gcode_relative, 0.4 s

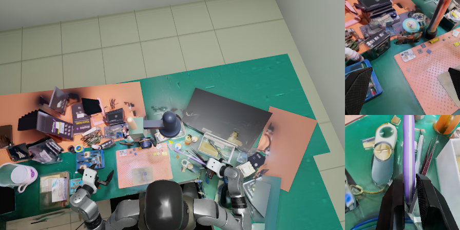R 184 -180 57, 37 65 -66, 89 -46 4, 12. L 164 279 151, 76 -32 -57, -35 -93 7, 82. Camera 78 -13 1127, 32 -2 -95, -2 -100 1

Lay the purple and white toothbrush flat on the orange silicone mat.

T1 G91 G1 X2.2 Y80.4 Z-2.5 A1.2 B2.9 C-0.1 S0.0
